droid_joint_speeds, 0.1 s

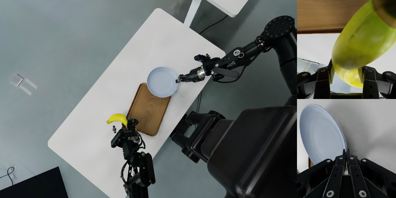R joints 63 -38 -19 96 -2 -18 -6, 367 -151 62, 43 39 -81, -60 -55 -58, 5. L joints -78 43 25 -89 40 2 14, 453 237 121, 58 -22 -78, -1 96 -28, 41. Camera 375 137 909, 7 -10 -99, -78 -63 1

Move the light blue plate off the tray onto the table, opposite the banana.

[-0.16, -0.35, 0.02, 0.11, 0.10, -0.04, 0.19, 1.00, 0.14, 0.05, 0.00, 0.25, -0.08, 0.01, -0.13, 1.00]
